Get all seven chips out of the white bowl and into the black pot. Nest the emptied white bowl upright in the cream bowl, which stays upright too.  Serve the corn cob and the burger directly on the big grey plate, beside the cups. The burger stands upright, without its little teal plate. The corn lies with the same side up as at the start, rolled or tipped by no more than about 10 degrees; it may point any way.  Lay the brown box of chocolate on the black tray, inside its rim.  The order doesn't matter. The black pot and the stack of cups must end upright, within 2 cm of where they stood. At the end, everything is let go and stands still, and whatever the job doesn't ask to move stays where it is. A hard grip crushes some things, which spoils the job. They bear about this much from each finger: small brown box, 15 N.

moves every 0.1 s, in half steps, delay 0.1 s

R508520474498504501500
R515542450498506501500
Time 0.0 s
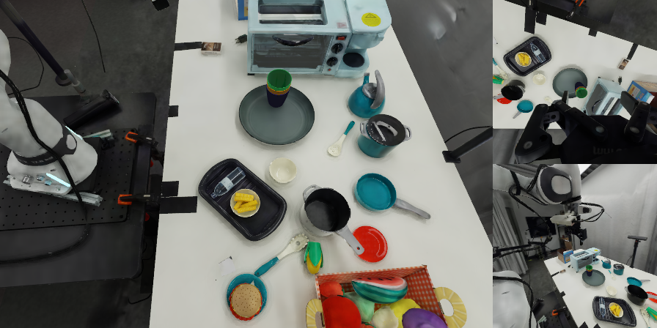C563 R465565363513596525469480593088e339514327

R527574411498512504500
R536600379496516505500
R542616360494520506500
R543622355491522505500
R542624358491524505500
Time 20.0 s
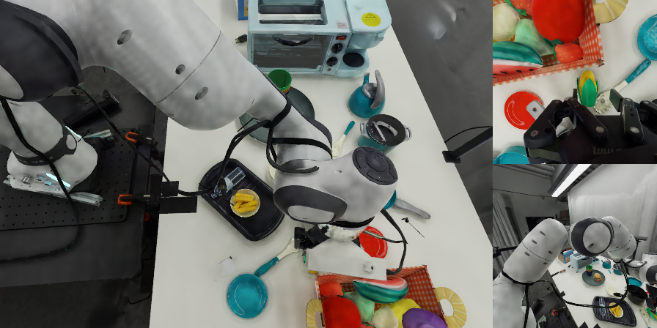C563 R543671275496598479401499513059e449546321

R511584480501492497500
R515582478500494496500
R520560479501496495500
R520542483501496495500
R518534487
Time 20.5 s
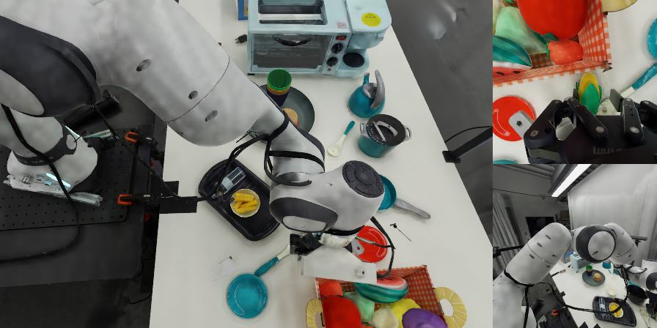C563 R541680274495598479401498511059e451551319

R521524488501496495500
R522518490500498493500
R523518491500498493500
R518518492500498496460
R510516494501498497460
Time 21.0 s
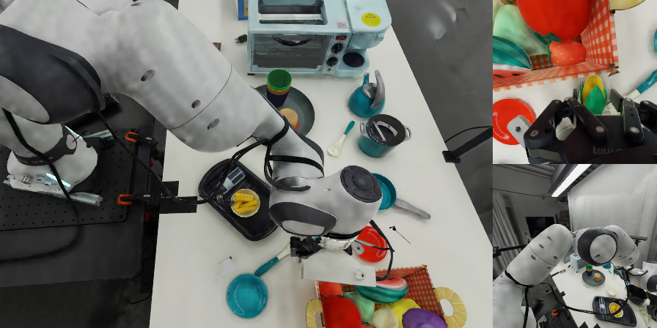C563 R543683273497598479401499510057e451553318

R508510498500498500460
R503504501500500500460
R499504503500500500460
R498504504500500500460
R496504505500500500460
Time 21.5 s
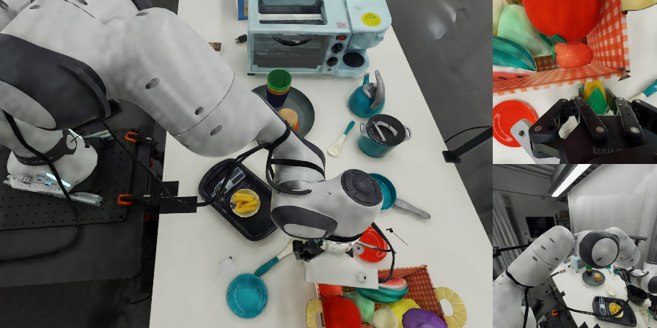C563 R544684272498598479400500509042e452554318

R498504504
R498504504
R498504504
R498504504
R498486504
R496466505
R496438505
R496412505
R495400503
R486400504
R478422506
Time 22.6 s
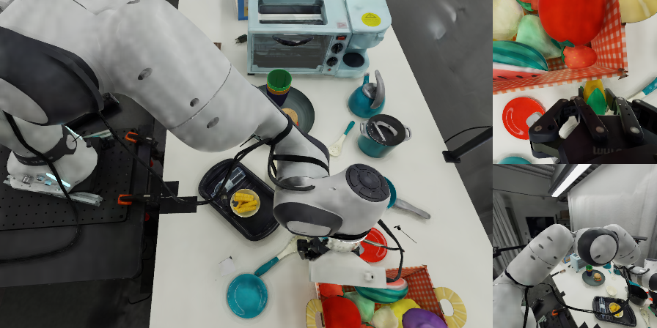C563 R547677271501598478400503509042e451552318

R473446509501502506490
R468464509502502508490
R468474509502502508490
R470474508503502505490
R473472509
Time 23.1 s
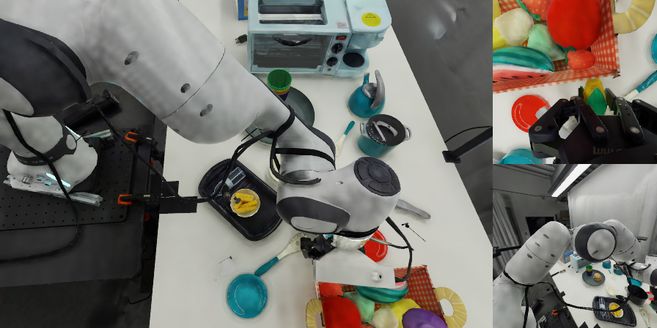C563 R547673271500598478400502509042e450549318

R476472507
R481474507
R490482506
R496494505
hold
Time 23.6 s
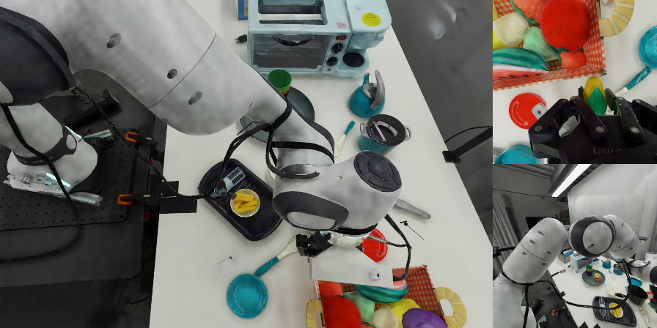C563 R544668272498598479400500510042e448545319

R502508499
R505508497
R507506496
R509504495
R509504495
R509504495
R509504495
R509504495
R509504495
R509504495
R509504495
